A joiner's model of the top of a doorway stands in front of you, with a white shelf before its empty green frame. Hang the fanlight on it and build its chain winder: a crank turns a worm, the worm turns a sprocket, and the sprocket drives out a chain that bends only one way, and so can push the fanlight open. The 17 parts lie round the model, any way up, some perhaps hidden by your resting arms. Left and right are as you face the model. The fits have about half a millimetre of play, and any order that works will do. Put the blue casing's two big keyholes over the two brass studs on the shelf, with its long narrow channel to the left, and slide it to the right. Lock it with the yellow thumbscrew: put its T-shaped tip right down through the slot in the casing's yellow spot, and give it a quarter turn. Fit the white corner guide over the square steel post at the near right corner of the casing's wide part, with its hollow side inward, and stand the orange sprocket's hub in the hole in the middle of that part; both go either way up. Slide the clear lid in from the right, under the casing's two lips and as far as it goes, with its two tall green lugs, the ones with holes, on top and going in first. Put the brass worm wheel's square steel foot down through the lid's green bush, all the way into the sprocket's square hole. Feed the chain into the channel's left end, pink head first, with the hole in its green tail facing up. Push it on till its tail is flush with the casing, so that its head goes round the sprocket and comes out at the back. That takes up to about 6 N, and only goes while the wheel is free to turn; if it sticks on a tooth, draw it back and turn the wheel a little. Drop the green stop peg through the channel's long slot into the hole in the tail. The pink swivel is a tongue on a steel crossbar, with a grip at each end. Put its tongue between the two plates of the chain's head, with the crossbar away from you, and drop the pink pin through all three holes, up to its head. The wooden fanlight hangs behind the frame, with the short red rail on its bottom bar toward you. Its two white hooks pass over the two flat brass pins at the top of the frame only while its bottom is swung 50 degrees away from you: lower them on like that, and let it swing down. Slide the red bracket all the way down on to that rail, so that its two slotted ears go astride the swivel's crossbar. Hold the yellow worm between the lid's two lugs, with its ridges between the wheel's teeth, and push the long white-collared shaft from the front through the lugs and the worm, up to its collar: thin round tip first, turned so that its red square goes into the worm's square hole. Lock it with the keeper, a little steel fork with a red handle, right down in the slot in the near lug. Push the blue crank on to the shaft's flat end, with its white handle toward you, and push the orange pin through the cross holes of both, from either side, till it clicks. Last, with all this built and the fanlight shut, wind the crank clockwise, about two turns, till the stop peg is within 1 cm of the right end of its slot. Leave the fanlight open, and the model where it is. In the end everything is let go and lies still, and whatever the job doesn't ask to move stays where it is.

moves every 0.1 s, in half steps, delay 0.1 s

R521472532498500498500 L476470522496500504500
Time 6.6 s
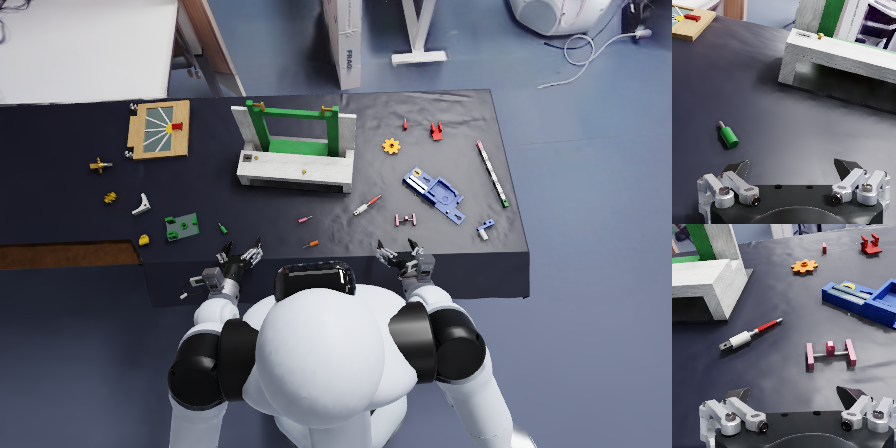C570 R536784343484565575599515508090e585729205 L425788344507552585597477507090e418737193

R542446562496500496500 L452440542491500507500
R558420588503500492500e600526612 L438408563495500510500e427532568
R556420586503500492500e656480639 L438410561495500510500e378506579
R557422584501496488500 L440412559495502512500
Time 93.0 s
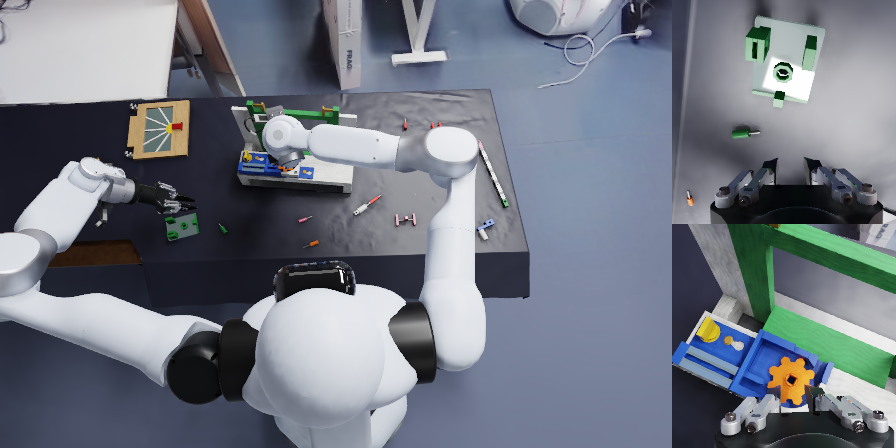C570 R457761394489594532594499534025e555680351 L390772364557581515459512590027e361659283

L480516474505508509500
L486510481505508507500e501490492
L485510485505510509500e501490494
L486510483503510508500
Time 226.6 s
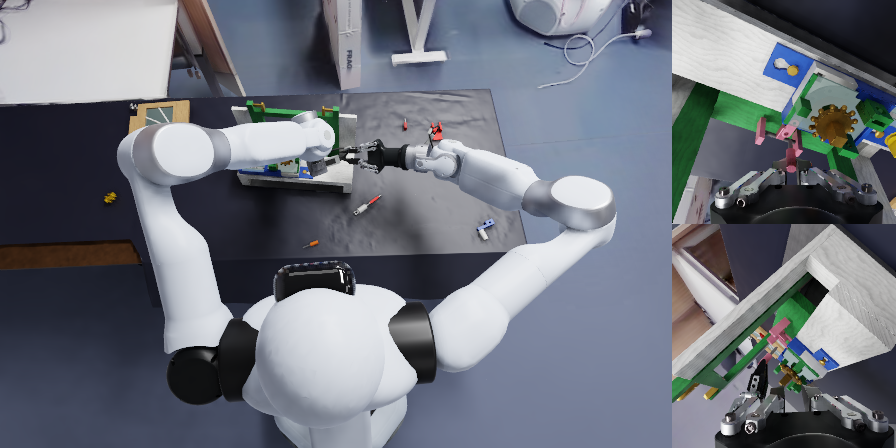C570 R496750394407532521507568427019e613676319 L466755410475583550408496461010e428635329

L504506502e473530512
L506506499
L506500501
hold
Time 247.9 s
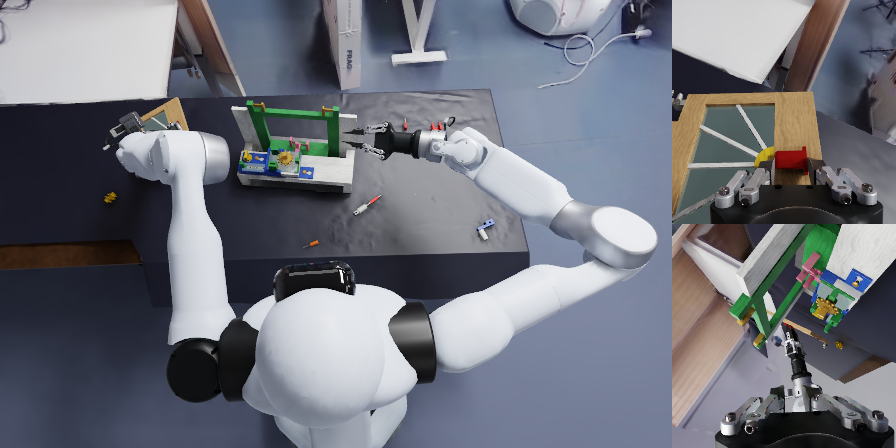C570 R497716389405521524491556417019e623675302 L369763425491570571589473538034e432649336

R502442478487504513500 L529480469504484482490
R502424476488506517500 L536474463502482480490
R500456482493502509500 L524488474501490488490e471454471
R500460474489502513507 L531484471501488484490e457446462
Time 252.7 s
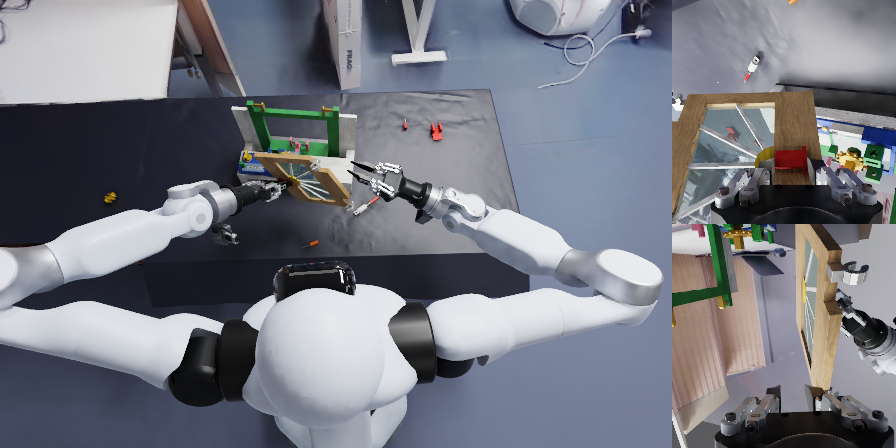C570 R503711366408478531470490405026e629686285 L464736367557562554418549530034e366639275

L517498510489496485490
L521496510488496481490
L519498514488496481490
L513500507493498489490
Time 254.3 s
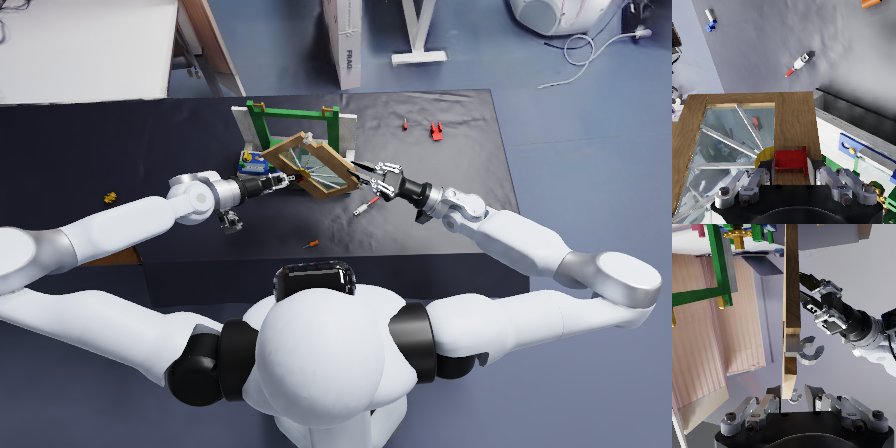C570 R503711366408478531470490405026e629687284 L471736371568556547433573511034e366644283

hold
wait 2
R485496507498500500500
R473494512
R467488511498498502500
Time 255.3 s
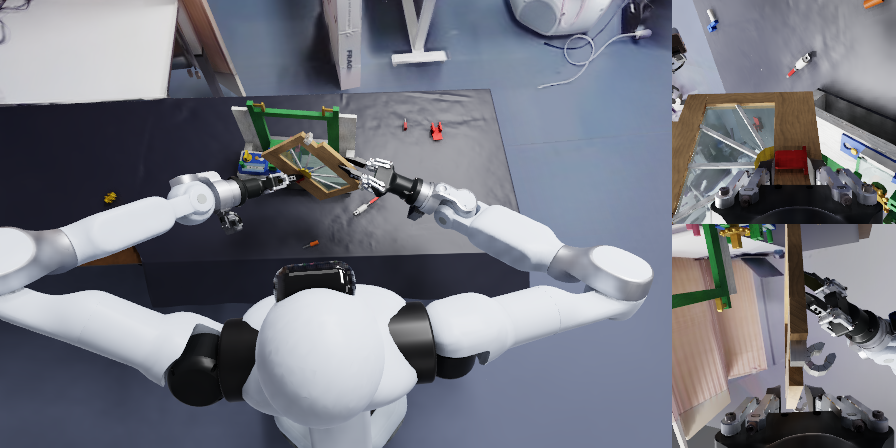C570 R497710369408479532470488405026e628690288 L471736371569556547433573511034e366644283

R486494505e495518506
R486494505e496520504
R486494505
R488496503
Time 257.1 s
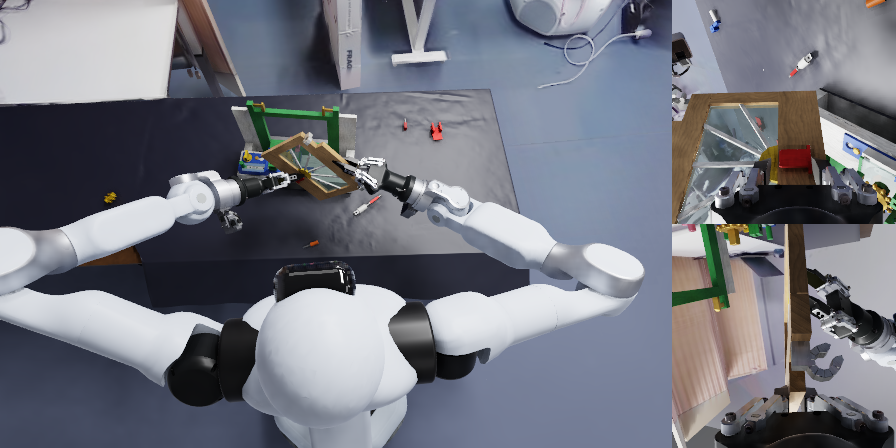C570 R493710370408479532470488405012e627693290 L471736371569555547433574512045e366644283

R500496500 L498504500
R500496500 L496504500
R500496500 L498504500
L485492491
L472482481
L458464474
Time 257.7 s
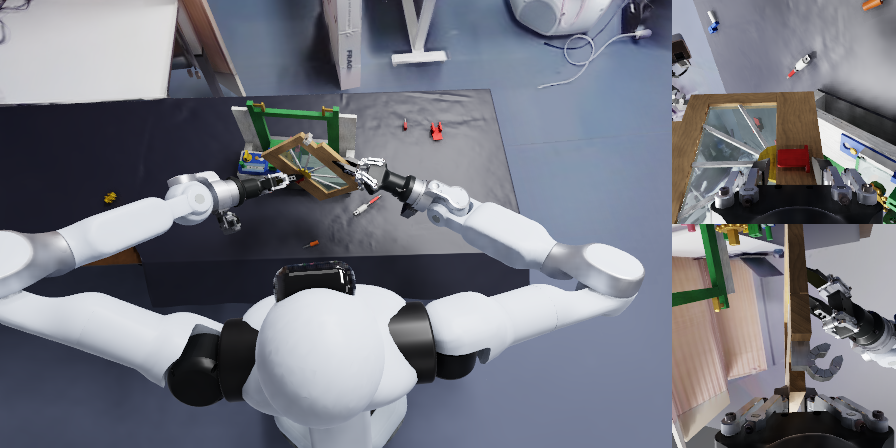C570 R493710370408479532471488405012e627693290 L469735369569556547433573511045e365645280

L451458469
L469470483
L492488495
hold
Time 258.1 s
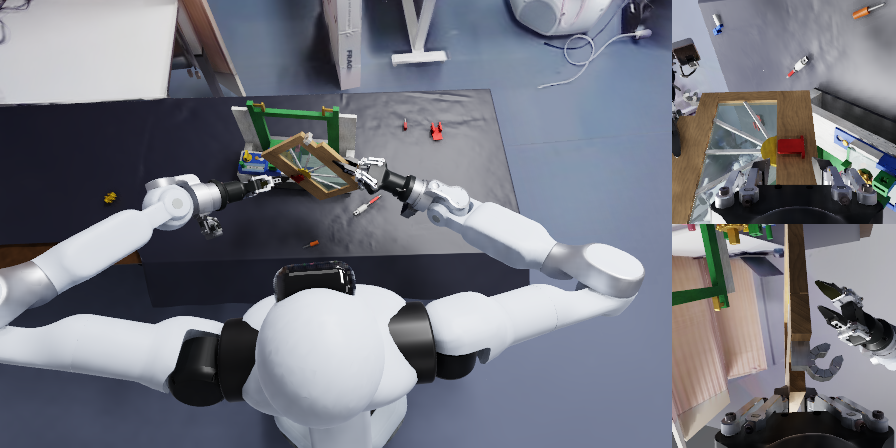C570 R493709370408478532470488405012e627693290 L462729365569555547433573511045e360648267

hold
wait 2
R497472508504502496490 L493496509494494495500
R493442513509502493490 L486494519489488489500
R491424515511504491490 L479492528487486487500
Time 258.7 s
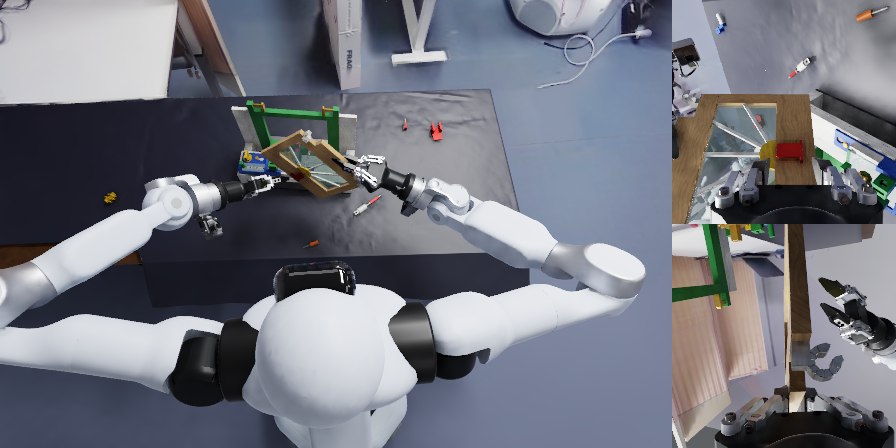C570 R492706371407480532470490405012e627692290 L462729366569555547435575507045e360648267

R495454510507502495490 L486496519493492491500
R493456509507502493490 L484494521493492491500
R490450519507504489490 L480492524489488487500
R490426521513504489490 L473492534489484487500
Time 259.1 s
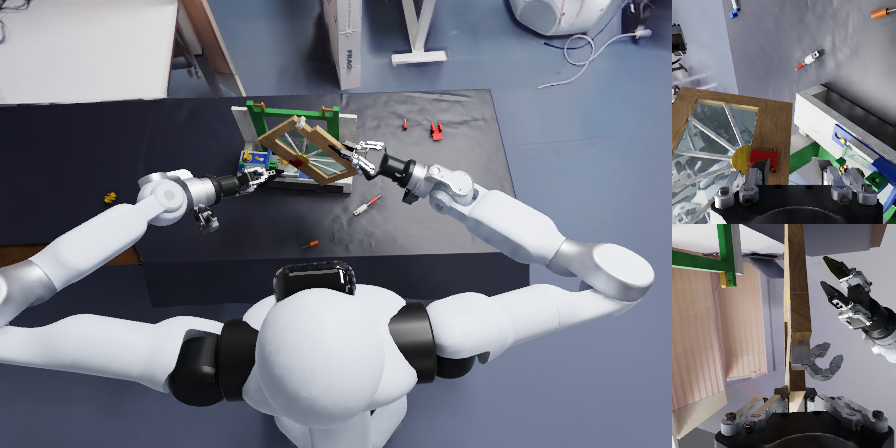C570 R491695374407484533467496406012e628690290 L458728370570553548441580497045e360648267

R495456512509502493490 L484496521493490493500
R491458515509502493490 L484494521493492493500
R486452525509504487490 L479490528489490487500
R485428531515506487490 L470490537487486487500
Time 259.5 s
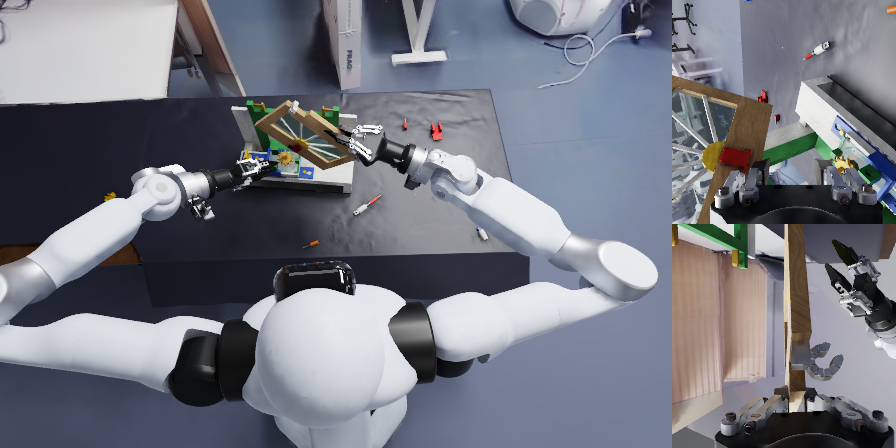C570 R488683378407489534465506406012e627688292 L454726375570551550449585485045e360649268

R492456521509504493490e493510515 L480496524493492493500
R489464527509504491490e487514527 L482494524493492491500
R482462541513504485490 L477492532489488487500
R482440547518506484490 L470490539487486487500
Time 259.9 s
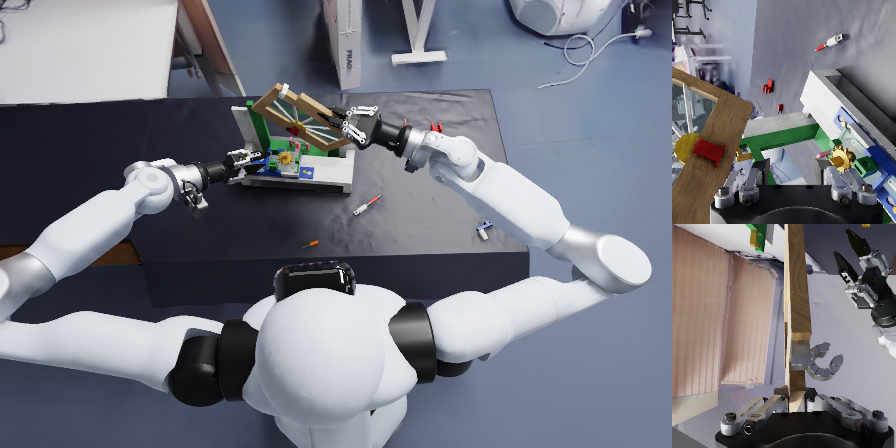C570 R485676382407493535464515408012e625689297 L450725380570549551456587476045e360648269

R479450554518506480490 L468490541485486485500
R474460560520506478490 L464490545486484483500
R479472550515504485490 L468494537489488487500
R479490554516504483490 L470492537487488487500
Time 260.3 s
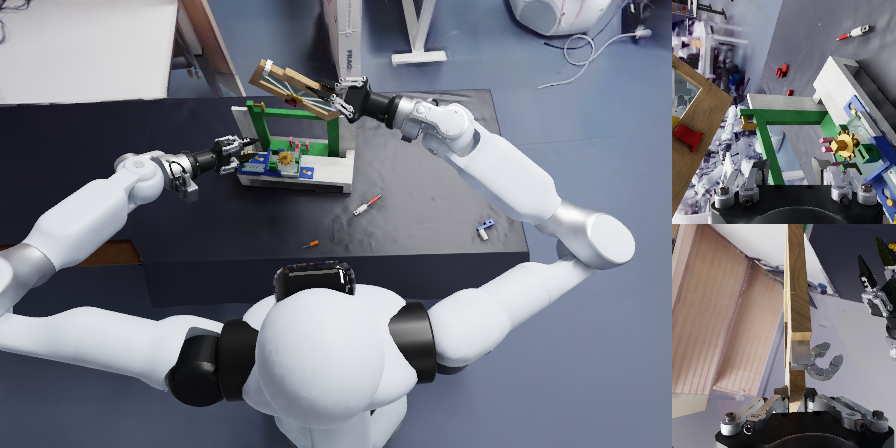C570 R479667391407501537465532412012e619688309 L444723388570547554470588464045e361647272

R474510566518506476490 L466488543484484482500
R481508550514504483490 L473492534489488487500
R484520547513502485490 L477494530489490489500
R481540554516504479490 L477492530485488485500
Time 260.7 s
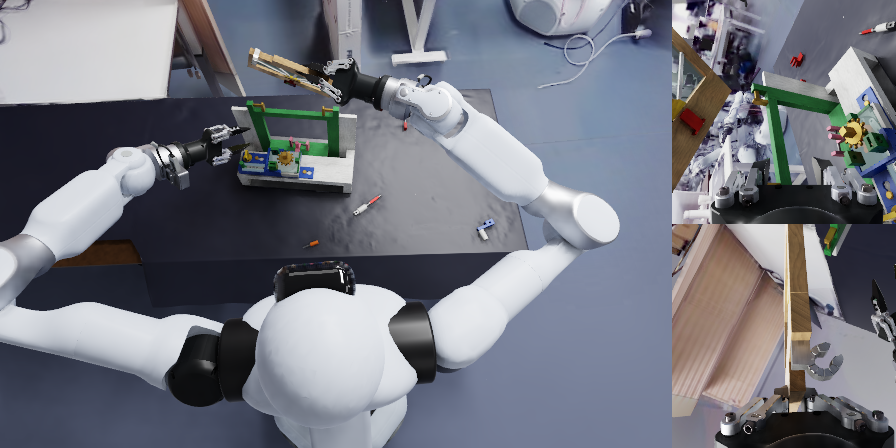C570 R474668400408509539469547417012e613686318 L438721394571544555483586453045e362647276

R479540552514504481490 L475490532489488487500e497514510
R484546545512502483490 L477496528489490487500e495518508
R484556545512502483490 L479492528487488485500
R484566545512502483490e474514526 L477494528487488485500
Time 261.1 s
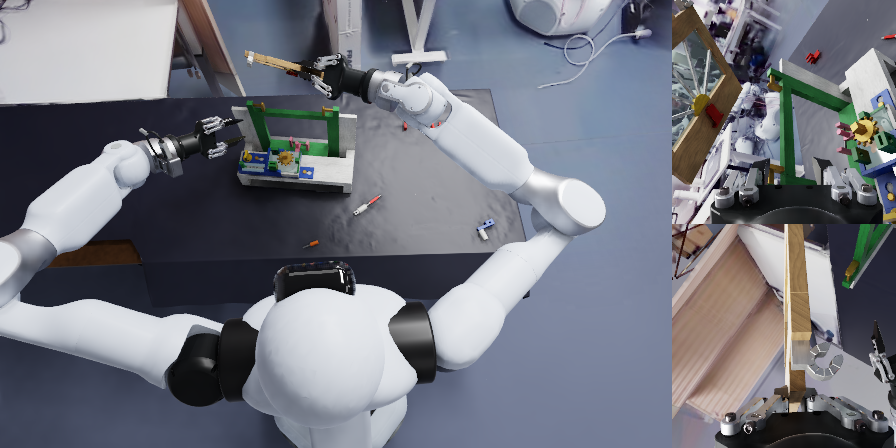C570 R469676409410517541476559423012e608686324 L434720400571542557496582444045e362648278

R491538527507502491490e483514514 L488494517493494491500
R496542526505502492490 L495500508
R493554531509500489490 Le490520495
R489574533509500487490 Le489524491
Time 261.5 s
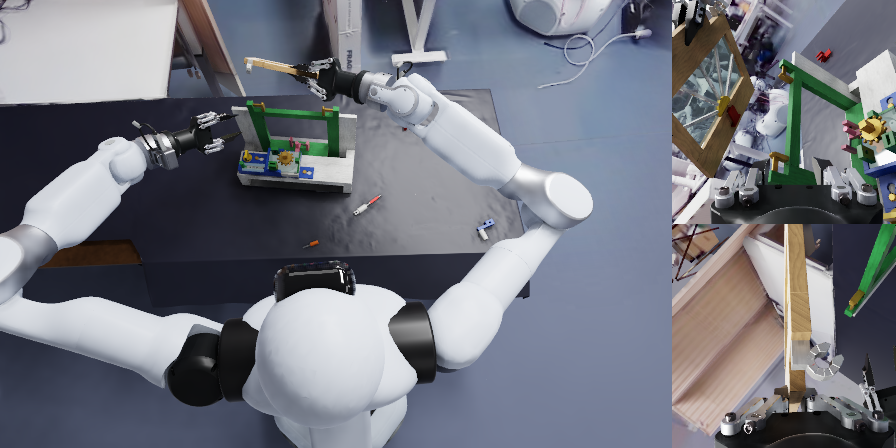C570 R466687414412522542482567428012e604688328 L432720402571542557502580440045e363649279

R496548524505502490490 L498498504
R498546520505502492490
R496556526507502491490
R493576528507500487490
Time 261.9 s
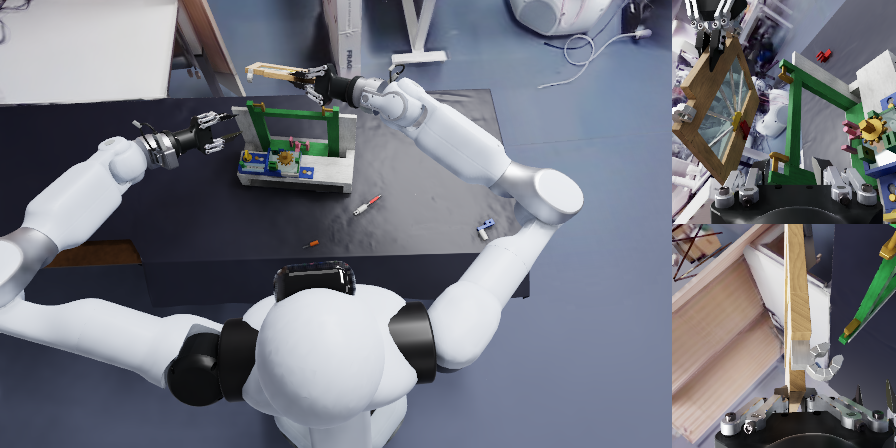C570 R464696417413525543486571431012e602689330 L432720402571541558503580440045e362651278

R498548518505500492490 Le491518491
R500542518503502494490 Le491520491
R498548518505502492490
R499556516505502492490
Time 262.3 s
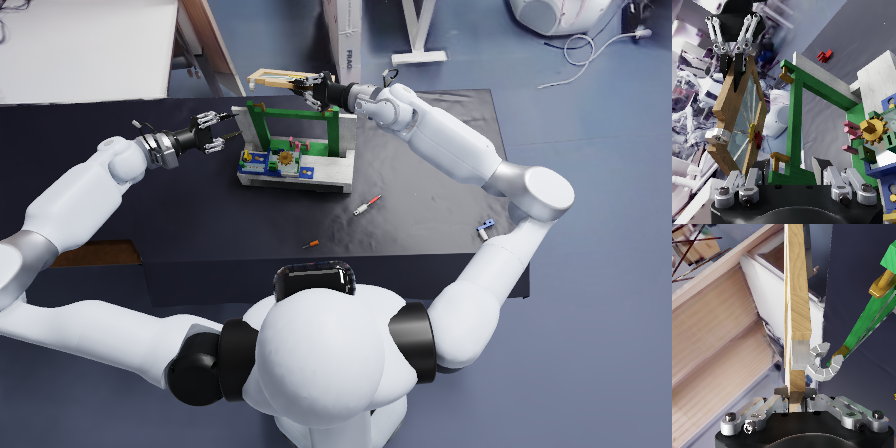C570 R463707420414529543491574433012e599691331 L432719402571541558503580440045e361653278

R501544514505502494490e493488507
R501534514503500494490e493480507
R501526512
R503520510 Le493516493
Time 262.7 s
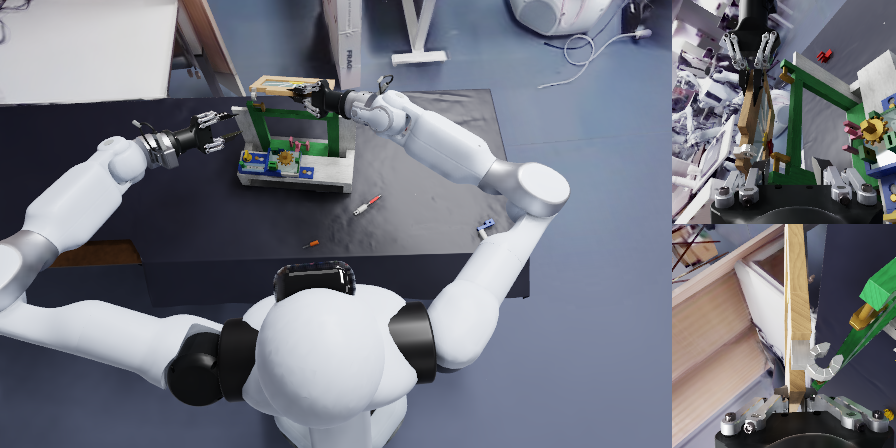C570 R461715422415531543495576435012e598690333 L432719403571541558503580440045e360653278

R505520509 Le493518493
R505520507e500486502
R503518506e500480504
R505516509
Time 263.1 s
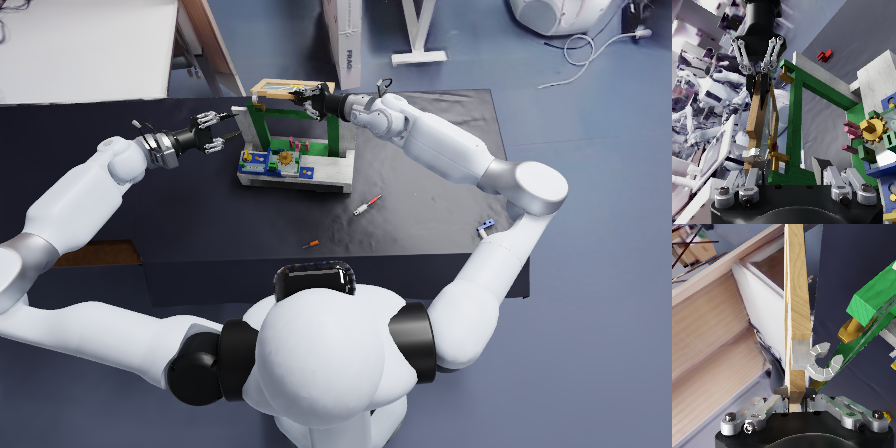C570 R461719422415531543495576435012e597689333 L432720403571541558503580440045e360655277

R505514509
R503510508
R503506506
R503502506
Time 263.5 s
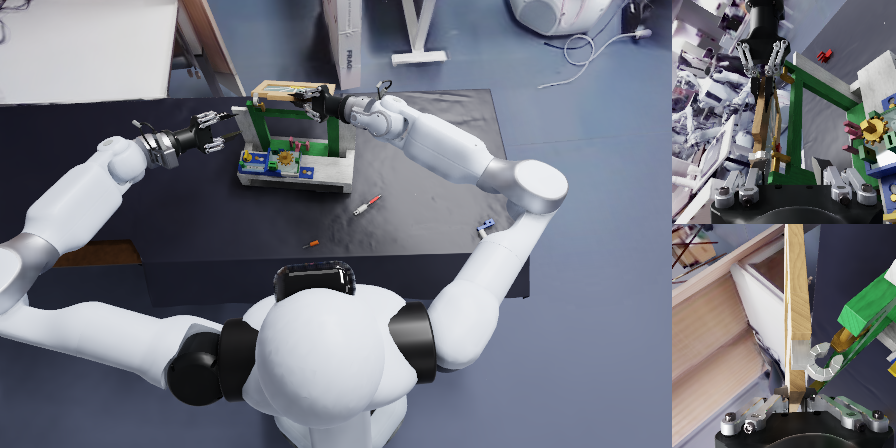C570 R461720422415531543495576435012e597688333 L432719403571541558503580440045e360655277

R505502507
R505502507
R505502507
R503502506
R504502504
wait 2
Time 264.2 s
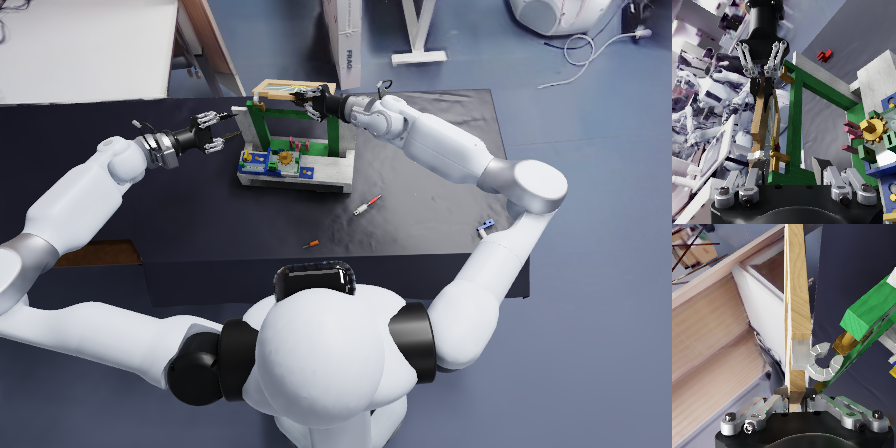C570 R462720423416531544495576435012e597688333 L432719403571541558503580440045e360655277

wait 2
R502500500502502498490
R504500502
R500502498
R500502498
R500504500e500480502
R500506500e498476504
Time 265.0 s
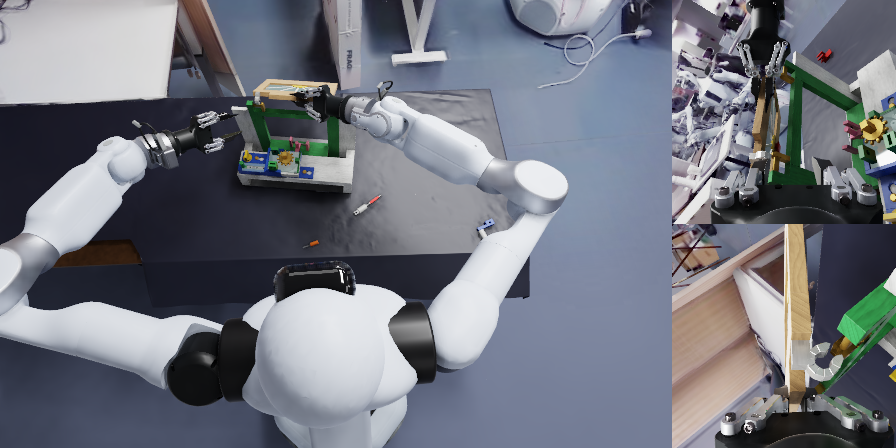C570 R462721423416532545494576436012e597688333 L432719403571541558503580440045e360655277

R500504500
R498504500
R498504500
R498504500
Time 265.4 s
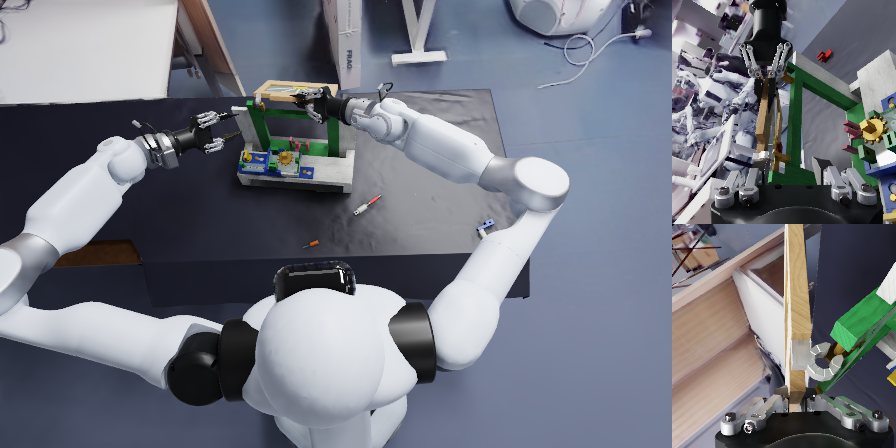C570 R463722423416532545495576436012e597685334 L432719403571541558503580440045e360655277

R498506500e498486504
R498508500e496484504
R498506500
R500504502
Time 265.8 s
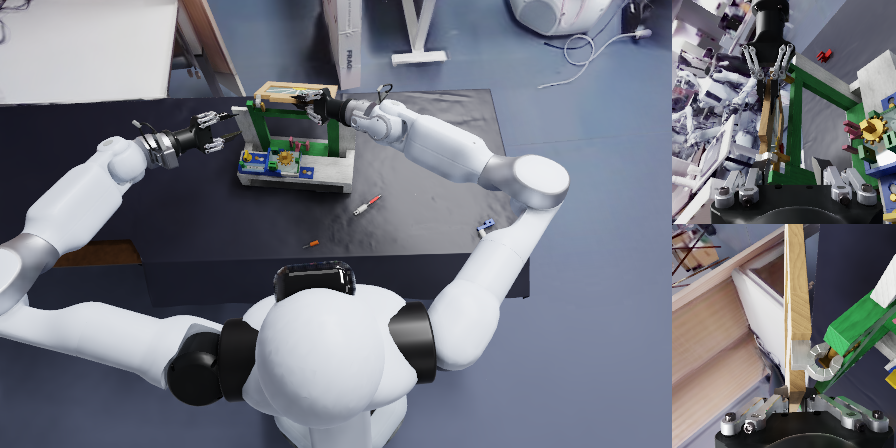C570 R462724423416532545495576436012e597684334 L432719403571541558503580440045e360655277

R500504502
R500506500
R500508500
R500510500e496488504
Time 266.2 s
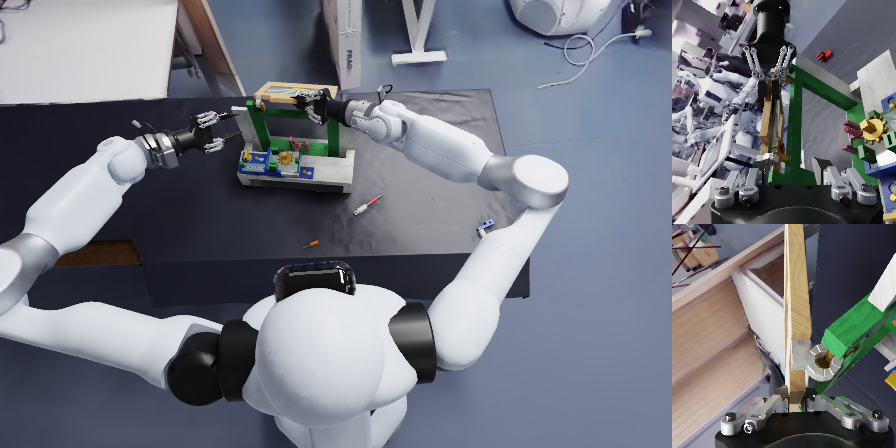C570 R462724423416531545494577436012e597684334 L432719403571541558503580440045e360655277

R500512500e496486504
R500510500
R500510500
R500512500
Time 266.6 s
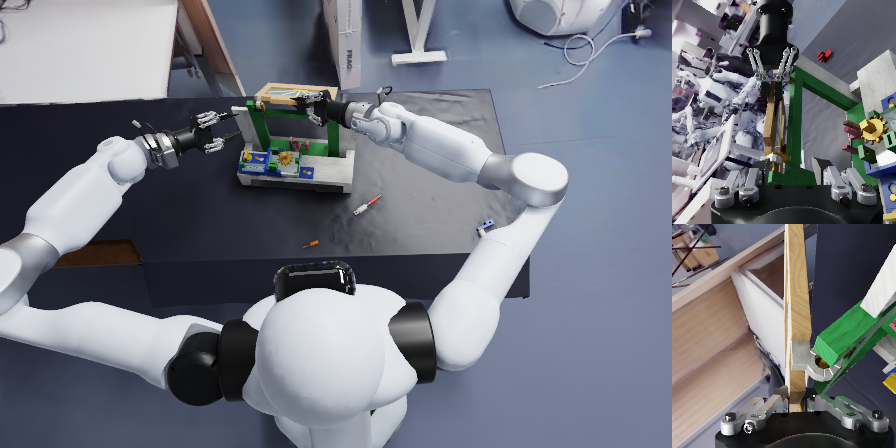C570 R463726423416531545494577436012e596682335 L432719403571541558503580440045e360655277

R500510500
R500506500
hold
hold
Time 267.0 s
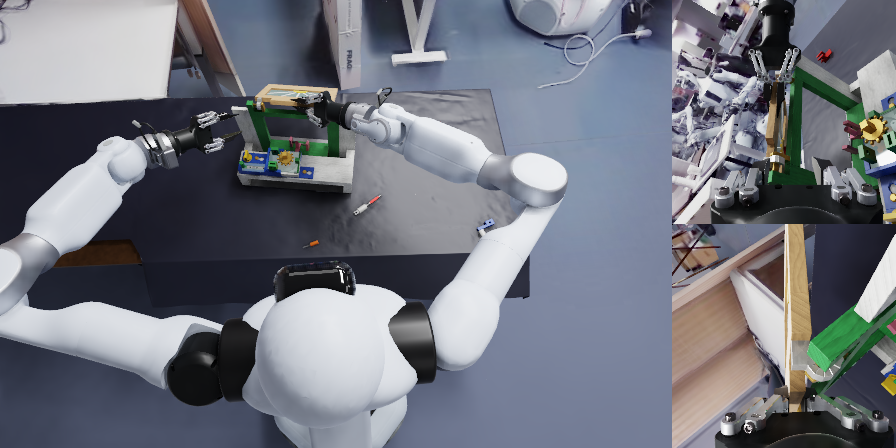C570 R462727423416531545494577436012e596683335 L432719403571541558503580440045e360655277

R500504500486502501490
R500506500472502501490
R500506500468500501490
R500506502468498501490
R500506502468498501490
